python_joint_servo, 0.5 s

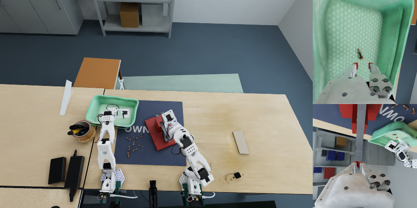R joints -38 -33 3 59 91, 202 -50 200, 73 44 -53, -53 85 -2, 0. L joints -7 33 -32 59 1, 332 226 56, 50 6 -86, 86 2 50, 20. Camera -103 -3 871, 52 -1 -85, 2 -100 2
right.servo_j([-0.655, -0.582, 0.054, 1.024, 1.580])
right.gripper.move(0.000)
left.servo_j([-0.128, 0.571, -0.562, 1.025, 0.012])
left.gripper.move(0.020)

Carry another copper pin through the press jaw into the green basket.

left.servo_j([-0.129, 0.475, -0.590, 1.127, 0.012])
